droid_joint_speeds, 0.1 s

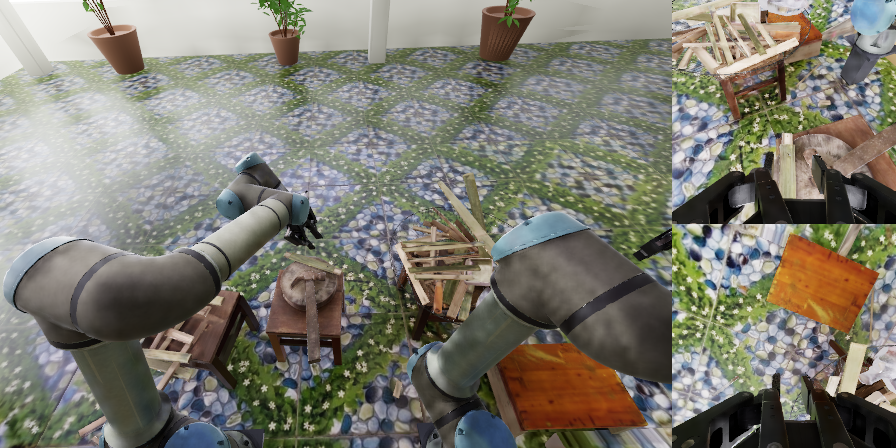R joints 19 -78 78 -89 -80 -90, 359 -764 531, 16 7 -99, -35 94 1, 25. L joints 70 -72 94 -110 -125 -85, 542 62 409, -24 -53 -82, -91 40 1, 44. Camera -84 -8 1150, 69 0 -73, -3 -100 -3

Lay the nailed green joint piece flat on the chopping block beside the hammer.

[0.00, 0.00, 0.00, 0.00, 0.00, 0.00, 0.72, 0.05, -0.15, -0.29, 0.48, 0.00, 0.06, 0.50]
